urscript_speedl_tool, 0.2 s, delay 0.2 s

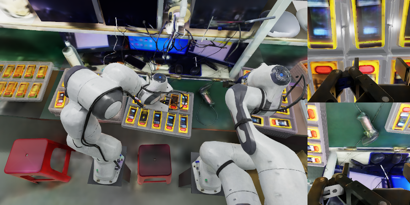R 429 759 498, 3 89 45, -100 0 6, 88. L 45 1070 536, 1 100 2, -98 1 20, 63. Camera 1152, 2 88 47, 100 -2 0

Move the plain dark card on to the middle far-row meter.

speedl(in_tool([0.000, 0.000, 0.000, 0.00, 0.00, 0.00]), a=5) # right
rq_move(0) # right
speedl(in_tool([-0.090, -0.098, 0.001, 0.00, 0.00, 0.01]), a=5) # left
rq_move(71) # left
